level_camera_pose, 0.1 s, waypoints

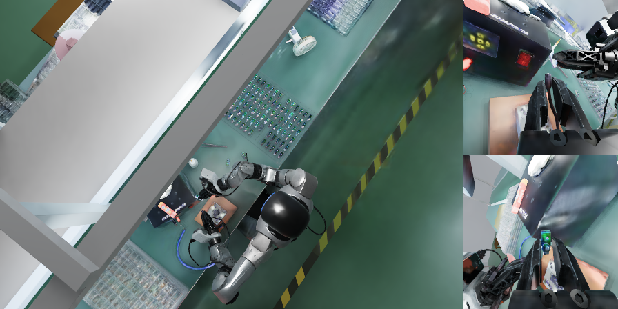R -128 1334 40, -79 48 -37, 14 74 66, 12. L -110 1339 -31, -38 28 88, 69 -55 47, 8. Camera 1460, 0 99 15, 100 0 0
R468833260421548463514574566012 L473835242462528588569445547008

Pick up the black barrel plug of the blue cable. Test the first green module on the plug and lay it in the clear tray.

R467830255419541457507578562000 L473835243457528586563441551000
